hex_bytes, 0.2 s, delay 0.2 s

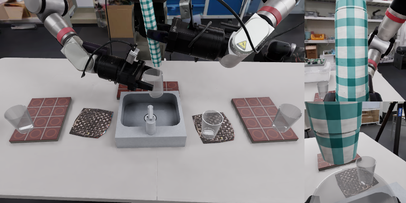R 4 431 550, 95 10 -30, -31 6 -95, 66. L 1 256 552, -97 -15 20, 21 -3 98, 32. Camera 600, 0 69 72, 100 0 0

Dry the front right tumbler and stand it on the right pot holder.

80D8117F880C8047F5B61803801805800800800FFF
